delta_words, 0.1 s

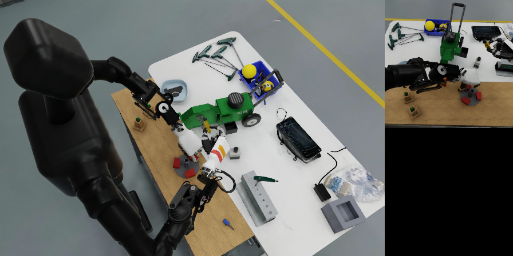R 56 956 558, -42 -24 88, 91 -11 40, 11, tips -40 132 183, -45 168 202, -47 126 145, -65 132 133, -87 137 128. L -12 1205 550, -8 96 -27, 69 -14 -71, 33, tips 36 105 196, 38 172 208, 41 119 149, 61 124 139, 84 127 136. Camera 1270, 0 86 50, 100 0 0

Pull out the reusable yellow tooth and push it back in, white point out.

R close 11t500500500i500500500 L left 5 down 3 near 5 tipaway 0 open 7t500501500i500500500r500500500
